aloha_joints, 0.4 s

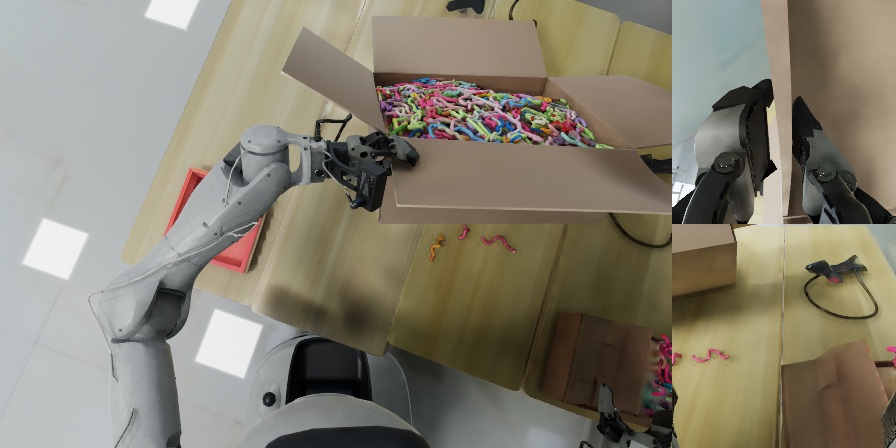R joints -151 -101 165 -132 -27 -37 4, 122 -552 365, 94 -33 -9, -33 -94 -1, 121. L joints 9 -73 -29 -67 85 -39 27, 525 -126 469, 8 -99 -12, -63 4 -78, 7. Camera 295 6 1123, 17 -1 -99, 1 -100 1
[0.159, -1.277, -0.499, -1.166, 1.477, -0.689, 0.472, 0.06, -2.637, -1.764, 2.887, -2.302, -0.467, -0.651, 0.071, 1.00]

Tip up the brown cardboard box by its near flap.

[0.148, -1.287, -0.494, -1.145, 1.477, -0.694, 0.487, 0.00, -2.637, -1.764, 2.887, -2.302, -0.467, -0.651, 0.071, 1.00]
